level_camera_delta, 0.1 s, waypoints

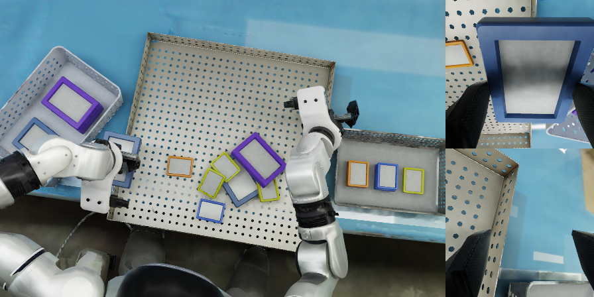R 218 882 255, 40 60 69, 83 -56 0, 69. L -200 872 148, 2 98 19, -98 -2 21, 65. Camera 966, 0 98 19, 100 0 0

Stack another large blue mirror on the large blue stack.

R473501497490467485503 L477497508499482501486
